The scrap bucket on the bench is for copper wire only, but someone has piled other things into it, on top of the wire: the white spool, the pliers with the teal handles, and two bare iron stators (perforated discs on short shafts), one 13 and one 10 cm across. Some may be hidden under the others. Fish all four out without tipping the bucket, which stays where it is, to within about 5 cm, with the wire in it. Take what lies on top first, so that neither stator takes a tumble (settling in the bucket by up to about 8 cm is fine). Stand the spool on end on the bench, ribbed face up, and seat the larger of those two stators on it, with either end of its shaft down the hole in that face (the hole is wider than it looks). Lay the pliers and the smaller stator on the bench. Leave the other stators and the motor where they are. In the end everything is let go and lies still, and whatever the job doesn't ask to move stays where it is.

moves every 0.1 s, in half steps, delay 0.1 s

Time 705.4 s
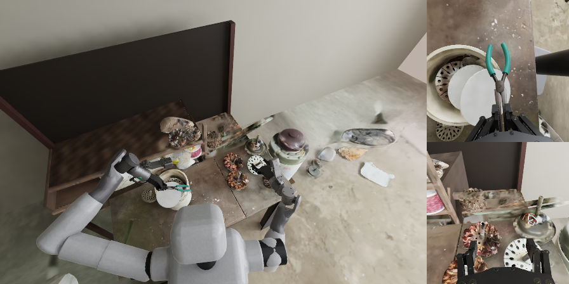C551 R563739398463525590592499538072e562767277 L439725350543590500541481411010e374669281

L521516457490512493491
L521520457490512493491
L526526446489516491491
L529532436485518489491
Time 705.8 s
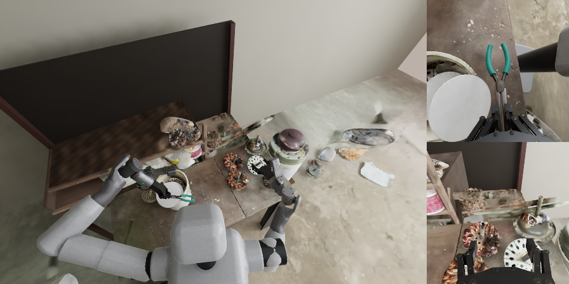C551 R563739398463525590592499538072e562767277 L444729340547587489530472409010e373671281

L519522457490512493491
L517524457490512493491
L522532445489516489491
L525538436485518487491
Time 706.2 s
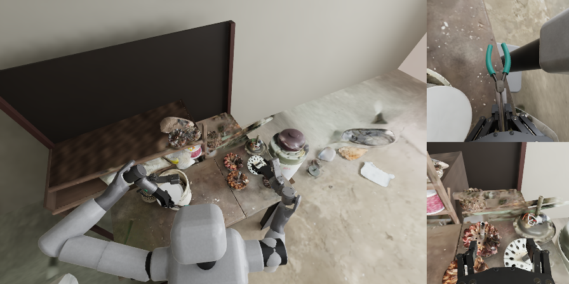C551 R563739398463525590592499538072e562767277 L449734330550584477518464408010e371674280

L517526457491512491491
L513530459491512491491
L516540451491514487491
L516550443489516485491e488544501
